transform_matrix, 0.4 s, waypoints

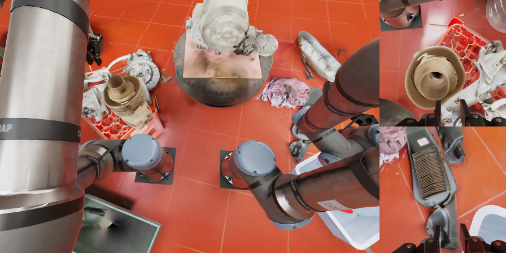R 160 -581 6, 34 -22 -92, -61 -79 -4, 28. L 239 335 357, 0 0 -100, 9 100 0, 26. Camera -144 -6 737, 41 6 -91, 7 -100 -4
right matrix: 0.717 -0.611 0.336 0.160 -0.573 -0.791 -0.215 -0.581 0.397 -0.038 -0.917 0.006; gripper: 0.028
left matrix: -0.996 0.090 0.001 0.239 0.090 0.996 -0.001 0.335 -0.001 -0.001 -1.000 0.357; gripper: 0.026

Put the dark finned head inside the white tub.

right matrix: 0.893 -0.102 0.439 0.315 -0.057 -0.992 -0.113 -0.512 0.447 0.076 -0.891 0.043; gripper: 0.024
left matrix: -0.996 0.090 0.000 0.239 0.090 0.996 -0.001 0.335 0.000 -0.001 -1.000 0.357
